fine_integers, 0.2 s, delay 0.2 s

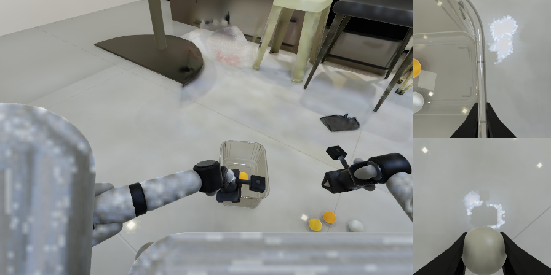R 437 -366 120, 37 8 -93, 18 -98 -1, 33. L 391 -38 118, 4 -35 -94, -98 15 -10, 7. Base. Camera 63 58 744, 69 0 -72, 0 -100 0
43715,-36648,12048,-30255,-2660,-5869,3260,39141,-3779,11777,18797,-22252,4391,739,0,0,0

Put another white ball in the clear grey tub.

45091,-31711,13385,-29905,-4526,-5631,2808,39131,-3752,11764,18798,-22249,4382,243,-5,-1,-4
